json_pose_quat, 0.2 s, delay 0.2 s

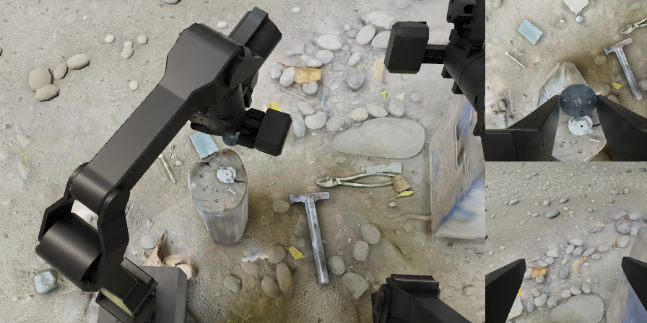R 359 -239 383, 86 -3 -51, -3 -100 1, 86. L 258 62 239, 8 -5 -100, -33 -94 2, 30. Camera -39 28 881, 36 2 -93, 3 -100 -1
{"right": {"position": [0.359, -0.239, 0.383], "rotation": [0.009, 0.869, -0.010, 0.495], "gripper": 0.086}, "left": {"position": [0.258, 0.062, 0.239], "rotation": [0.020, 0.985, -0.165, 0.045], "gripper": 0.030}}

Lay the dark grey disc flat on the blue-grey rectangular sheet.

{"right": {"rotation": [0.010, 0.868, -0.010, 0.496]}, "left": {"position": [0.316, 0.062, 0.171], "rotation": [0.019, 0.987, -0.152, 0.057], "gripper": 0.027}}
